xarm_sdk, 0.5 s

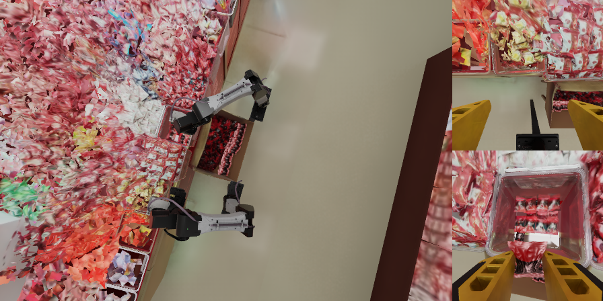R 338 -11 199, 43 14 -89, 6 -99 -13, 31. L 281 341 306, 49 -1 -87, 0 -100 1, 94. Camera 95 114 1182, 2 -7 -100, -96 -29 0
right.set_servo_cartesian([338.0, -11.3, 198.7, -171.7, -26.0, 0.1])
right.set_gripper_position(278)
left.set_servo_cartesian([281.2, 341.2, 306.1, 179.1, -29.2, 0.2])
left.set_gripper_position(850)

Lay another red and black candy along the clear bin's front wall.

right.set_servo_cartesian([364.9, -8.6, 173.0, -170.7, -18.9, -0.4])
right.set_gripper_position(256)
left.set_servo_cartesian([281.4, 341.2, 306.4, 179.1, -29.3, 0.2])
